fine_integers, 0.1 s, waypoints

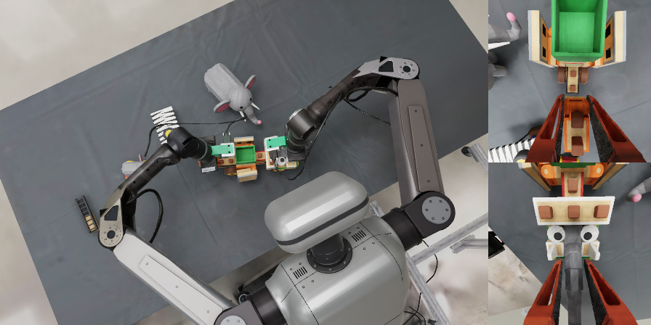R 318 -128 166, 0 1 -100, 91 -43 -1, 31. L 417 90 130, -14 -30 -94, -91 41 1, 31. Camera 151 139 1281, 18 -10 -98, -49 -87 0
31846,-12814,16625,-26417,-16779,-55,3109,41731,9031,13034,15528,-23859,2531,3115

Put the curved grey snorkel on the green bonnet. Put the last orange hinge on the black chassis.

31886,-12898,18291,-26397,-16868,63,2982,41056,7697,11064,15178,-23990,2653,1864
